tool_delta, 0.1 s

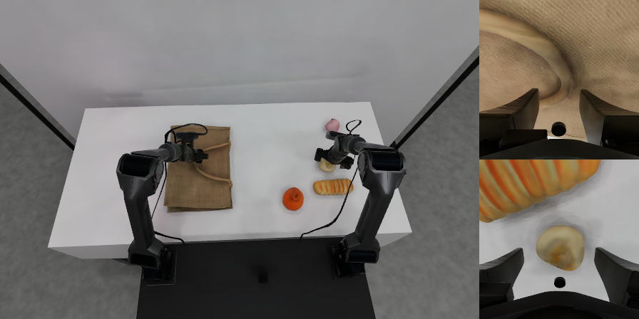R 357 1039 536, 4 98 18, -96 -2 29, 89. L -197 1021 560, 10 90 42, -99 5 12, 41. Camera 1092, -1 88 47, 100 1 0

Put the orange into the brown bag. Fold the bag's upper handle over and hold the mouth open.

R503561464487493493501 L506507523499500498499
